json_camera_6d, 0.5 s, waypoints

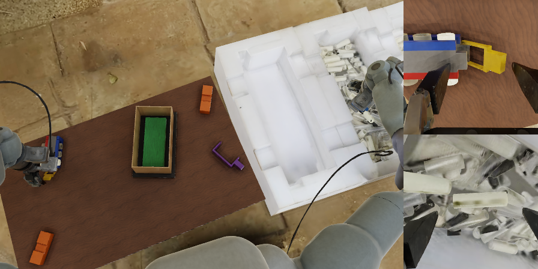R 573 -128 1397, 18 11 98, -73 -65 20, 90. L -502 122 1249, 0 30 95, 0 95 -30, 67. Camera 1447, 0 -30 -95
{"right": {"position": [0.573, -0.128, 1.397], "rotation": [-0.659, 0.751, 0.040, -0.730, -0.652, 0.205], "gripper": 0.090}, "left": {"position": [-0.502, 0.122, 1.249], "rotation": [1.000, 0.003, 0.000, -0.003, 0.953, -0.301], "gripper": 0.067}}

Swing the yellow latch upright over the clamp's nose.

{"right": {"position": [0.573, -0.128, 1.397], "rotation": [-0.659, 0.751, 0.039, -0.730, -0.652, 0.205], "gripper": 0.090}, "left": {"position": [-0.499, 0.107, 1.258], "rotation": [1.000, 0.001, -0.001, -0.001, 0.953, -0.302], "gripper": 0.012}}
